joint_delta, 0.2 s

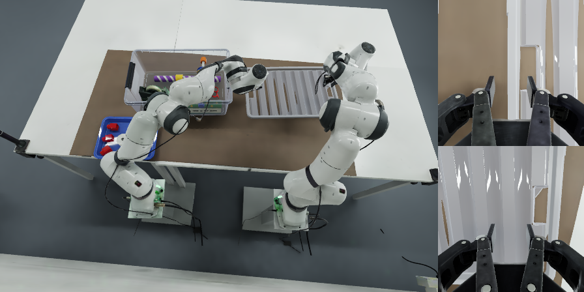R joints -10 21 -11 -101 13 131 -30, 663 -604 105, 18 6 -98, 8 -100 -5, 46. L joints -36 46 -21 -70 41 124 -71, 617 -129 70, 41 4 -91, 10 -100 -1, 44. Camera -240 -4 1171, 39 2 -92, 7 -100 1

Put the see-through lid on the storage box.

R442585501590518507423499 L499516500516501502502501
